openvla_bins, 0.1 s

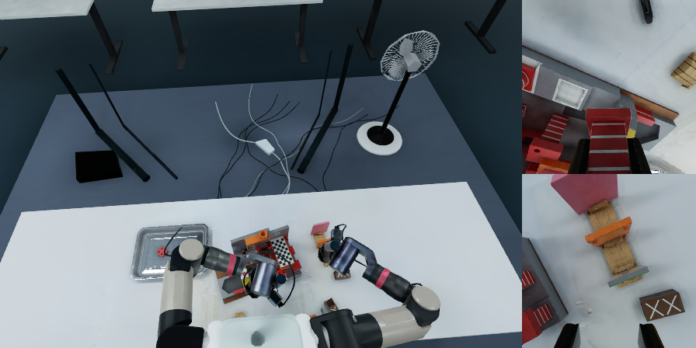R 289 343 1291, -1 26 96, 98 17 -4, 46. L -11 455 1256, -10 46 88, -69 61 -40, 26. Camera 1426, -2 -57 -82

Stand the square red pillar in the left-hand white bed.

128 128 128 128 128 128 245 134 126 143 136 136 150 0
